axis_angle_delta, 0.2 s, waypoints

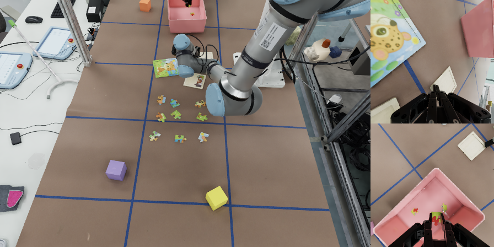R 409 -421 145, 0 0 -100, 64 77 0, 27. L 347 -33 20, -28 -51 -82, -38 -72 58, 5. Camera 397 1098 1017, 0 -57 -82, -100 -3 2

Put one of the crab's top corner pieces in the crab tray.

right position: -5.1 11.4 0.1; rotation: 0.00 -0.01 1.00 15.5; gripper: 0.0
left position: -0.1 0.1 -0.2; rotation: 0.94 0.27 0.20 0.1; gripper: 0.5
